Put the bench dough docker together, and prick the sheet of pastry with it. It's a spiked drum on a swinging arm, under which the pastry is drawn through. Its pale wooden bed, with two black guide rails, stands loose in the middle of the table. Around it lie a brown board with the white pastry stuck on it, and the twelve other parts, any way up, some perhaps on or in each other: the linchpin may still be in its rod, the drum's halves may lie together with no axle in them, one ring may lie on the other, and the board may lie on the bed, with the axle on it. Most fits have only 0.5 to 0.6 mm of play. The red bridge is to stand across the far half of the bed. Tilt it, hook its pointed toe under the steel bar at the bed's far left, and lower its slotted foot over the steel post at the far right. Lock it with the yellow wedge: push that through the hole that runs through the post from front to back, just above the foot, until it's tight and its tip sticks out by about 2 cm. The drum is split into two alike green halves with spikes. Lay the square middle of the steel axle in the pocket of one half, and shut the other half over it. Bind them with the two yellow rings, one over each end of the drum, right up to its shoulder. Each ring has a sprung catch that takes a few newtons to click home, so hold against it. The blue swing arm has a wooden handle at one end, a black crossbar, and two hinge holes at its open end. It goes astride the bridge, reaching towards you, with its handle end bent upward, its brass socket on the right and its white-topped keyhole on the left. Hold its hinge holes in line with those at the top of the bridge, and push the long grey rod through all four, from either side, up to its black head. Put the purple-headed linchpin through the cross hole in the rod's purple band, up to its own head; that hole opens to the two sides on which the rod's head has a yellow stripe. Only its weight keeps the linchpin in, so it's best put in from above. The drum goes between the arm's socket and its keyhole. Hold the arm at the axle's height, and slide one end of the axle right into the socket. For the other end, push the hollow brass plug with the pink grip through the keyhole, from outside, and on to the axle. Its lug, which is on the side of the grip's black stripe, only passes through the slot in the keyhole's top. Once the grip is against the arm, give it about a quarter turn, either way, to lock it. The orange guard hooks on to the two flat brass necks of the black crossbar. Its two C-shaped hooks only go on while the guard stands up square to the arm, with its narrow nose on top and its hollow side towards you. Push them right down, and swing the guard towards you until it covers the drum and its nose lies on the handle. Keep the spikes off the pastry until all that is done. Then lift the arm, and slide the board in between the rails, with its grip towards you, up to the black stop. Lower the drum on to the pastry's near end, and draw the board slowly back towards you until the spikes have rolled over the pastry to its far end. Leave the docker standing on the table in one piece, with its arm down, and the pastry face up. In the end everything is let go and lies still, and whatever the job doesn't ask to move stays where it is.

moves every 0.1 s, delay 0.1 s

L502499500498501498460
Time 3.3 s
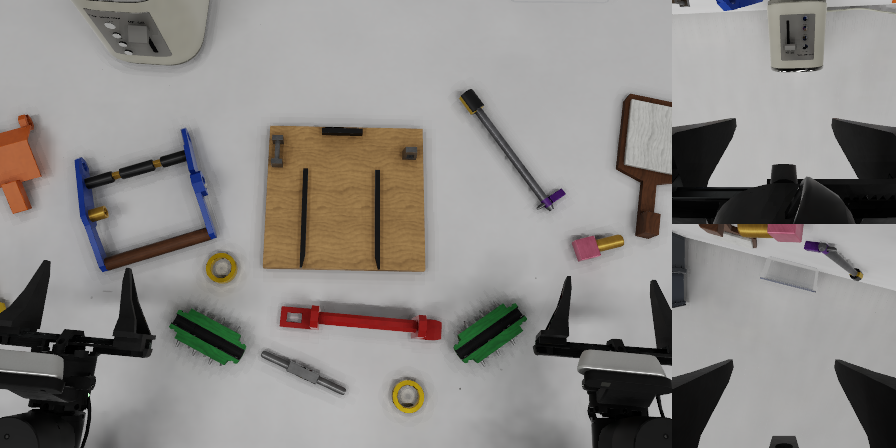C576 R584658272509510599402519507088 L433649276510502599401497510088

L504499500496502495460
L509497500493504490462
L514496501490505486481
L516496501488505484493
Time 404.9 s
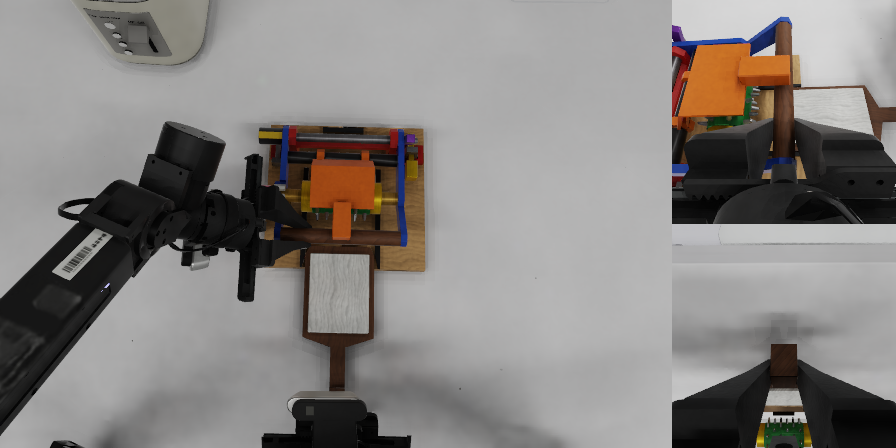C576 R503682239499583555400495505020 L492665289577564500497504400018

L502494501
L502494501
L502495501
L502496500
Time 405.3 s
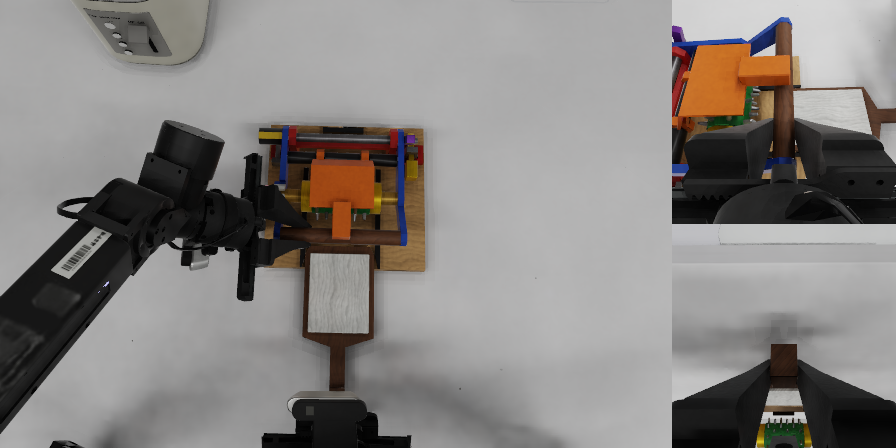C576 R503683239499583555400495505020 L492664289577564500497503400018

L502496500
L502497501
R500501505 L502497500
R500501510 L502497500
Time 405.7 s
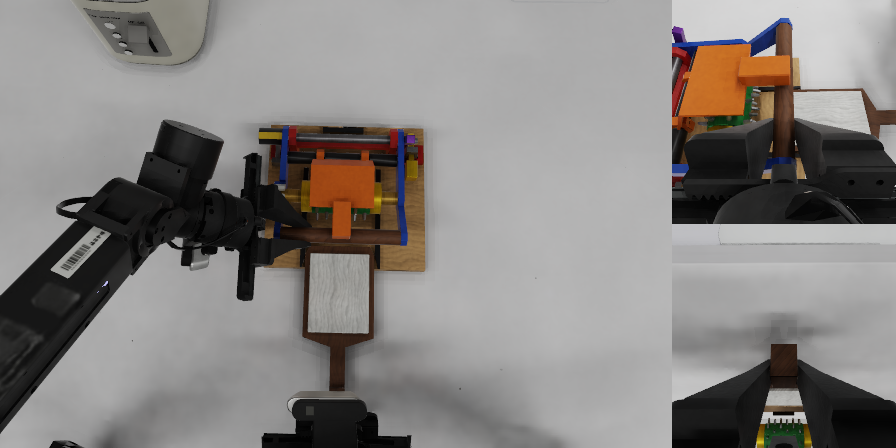C576 R503683239499583555400495505020 L492664289577563499497502400018

R501500520 L501498501
R500500526500500500490 L501498501
R500500529
R500500529
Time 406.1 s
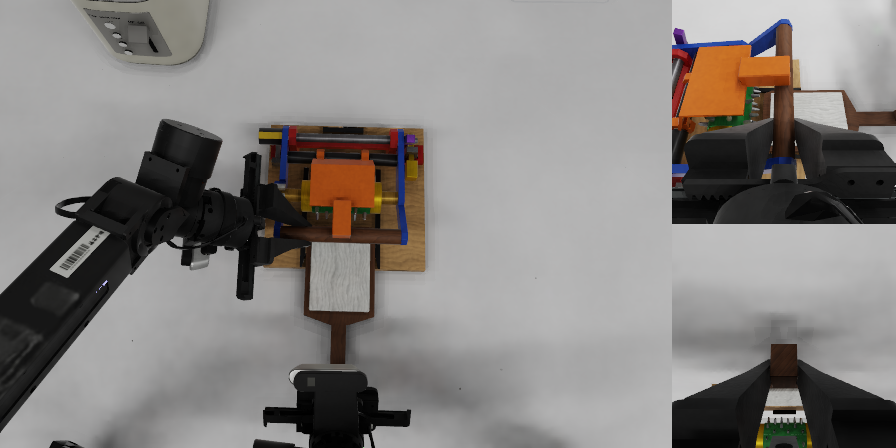C576 R503683247499583555400495505020 L492664289578562499498502400018

R500500529
R500500530
R500500530
R500500531
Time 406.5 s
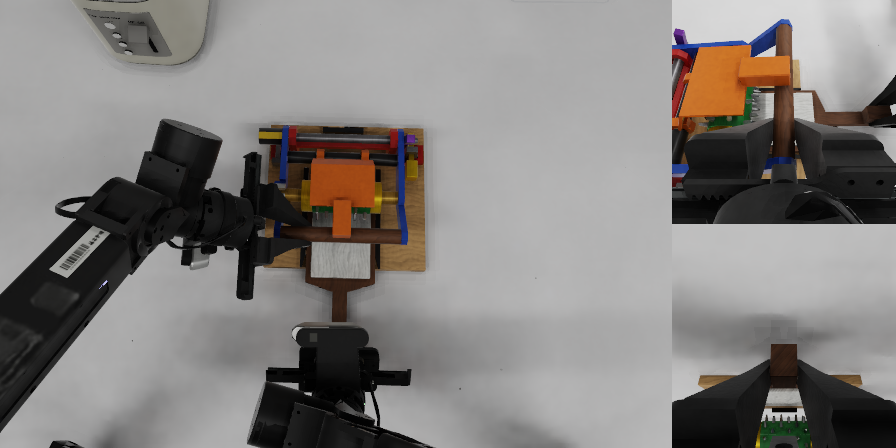C576 R504683259499583555400495505020 L492664290578562499498502400018

R500500531501499499490
R500500531
R499500519
R499500517
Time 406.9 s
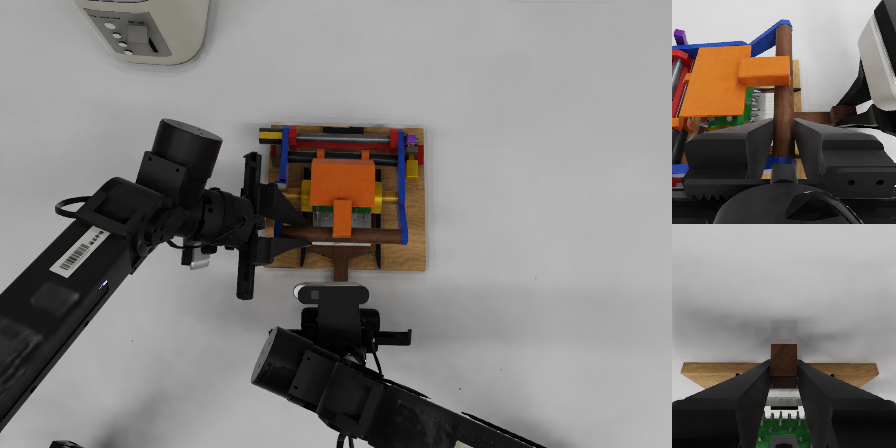C576 R504683270499583555400496505020 L492664290578562499498502400018

R500500518
R499500519
R499500512
R499500510
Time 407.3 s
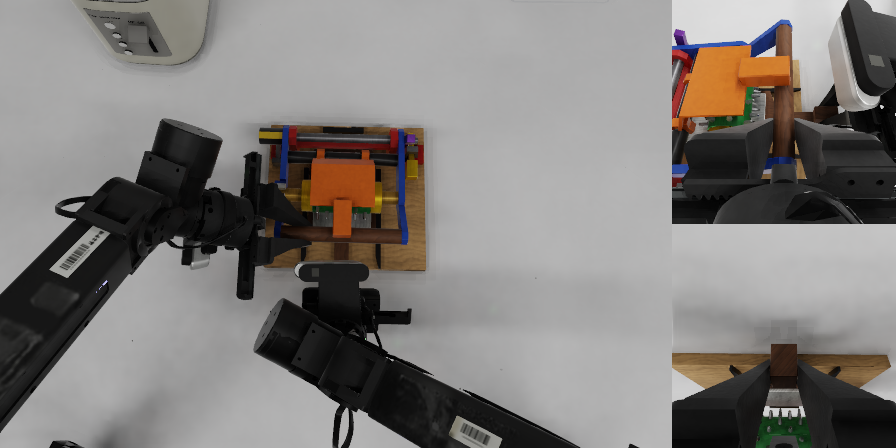C576 R505683275499583555400496504020 L492664290578562499498502400018

R499500510
R498500511
R498500507
R498500507
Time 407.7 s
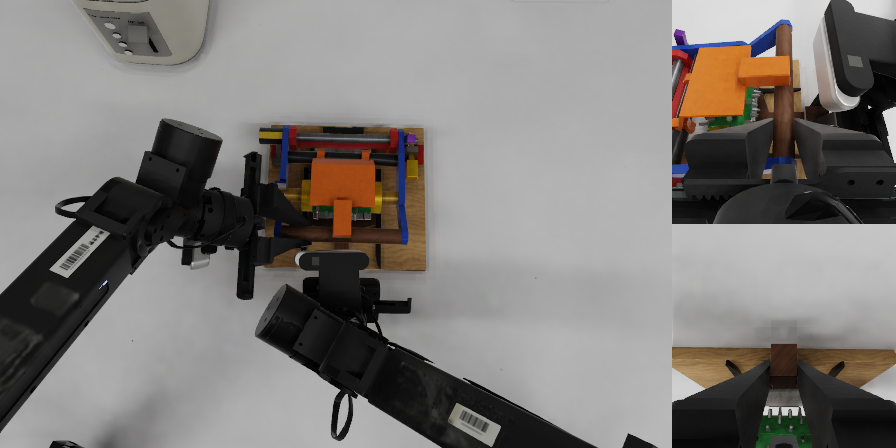C576 R505683278499583555400496504020 L492664290578562500498502400018

R499500508
R499500508
R498500507
R498501506
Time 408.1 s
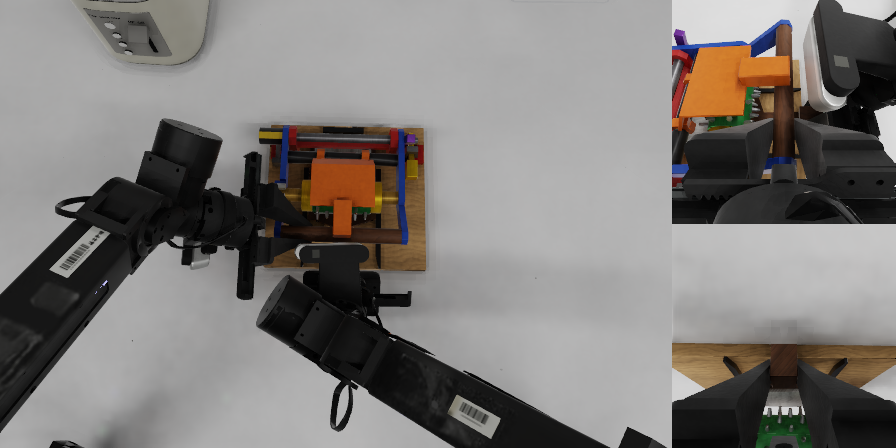C576 R505683280499583555400496504020 L492664290578562500498502400018

R499501505
R498500503
R498500502
R499501502
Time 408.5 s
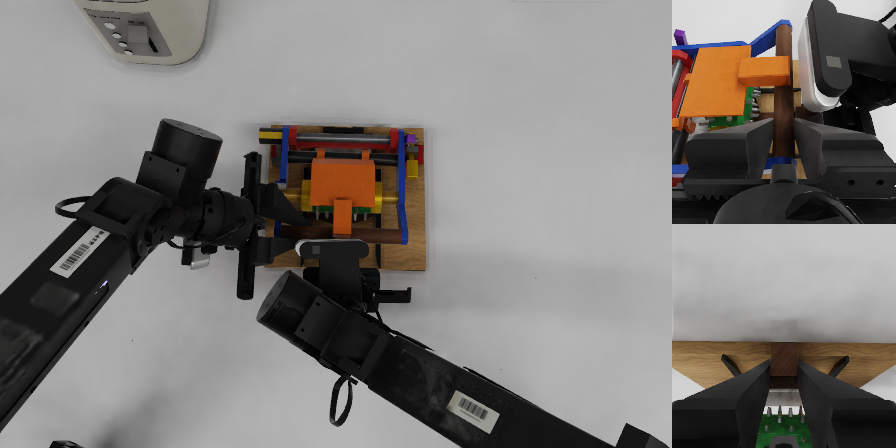C576 R505683281499583555400496504020 L492664290578562500497502400018

R498500501
R498500501
R499500501
R499500501
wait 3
L500505499504499500490
L500510499508499500490
L500512499509499500490
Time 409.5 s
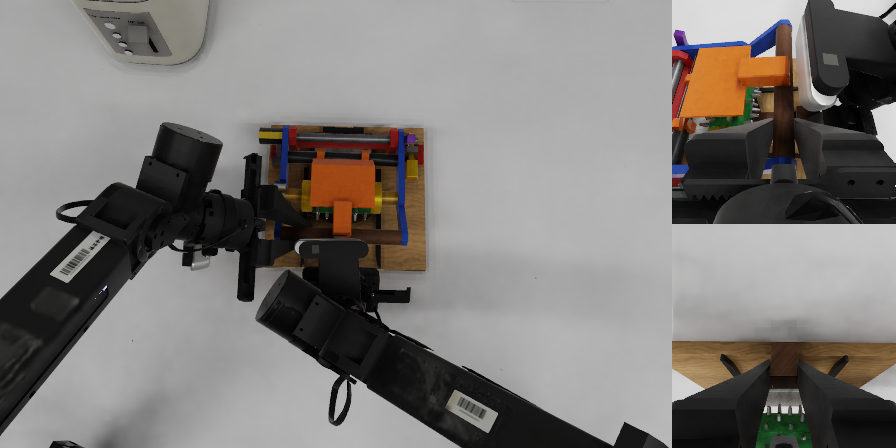C576 R505683281499583555400496505020 L492665289578563502497507400018

L500511499508499500490
L500510500507499500490
L500508500505499500490
L500507500505499500490
